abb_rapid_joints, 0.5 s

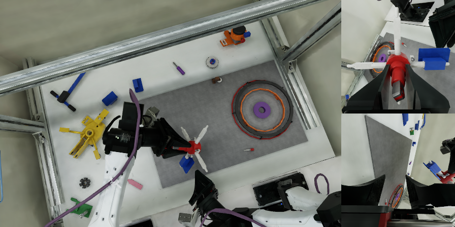R joints 91 88 37 0 50 -36, 135 -5 91, 76 42 -49, 51 8 86, 63. L joints -25 105 91 -64 55 -55, 255 20 236, -22 -80 -55, -49 58 -65, 26. Camera 233 70 956, 18 -5 -98, -28 -96 0
T_ROB_R: MoveAbsJ [91.5,87.9,37.3,0.1,49.9,-35.8], vmax, fine, tool0;
T_ROB_R: g_MoveTo 63.1;
T_ROB_L: MoveAbsJ [-24.9,105.1,91.4,-63.9,55.1,-55.2], vmax, fine, tool0;
T_ROB_L: g_MoveTo 25.7;

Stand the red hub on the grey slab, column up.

T_ROB_R: MoveAbsJ [95.5,99.3,44.2,-10.7,63.6,-28.2], vmax, fine, tool0;
T_ROB_R: g_MoveTo 63.6;
T_ROB_L: MoveAbsJ [-31.6,116.1,107.9,-78.2,33.8,-37.8], vmax, fine, tool0;
T_ROB_L: g_MoveTo 0.0;
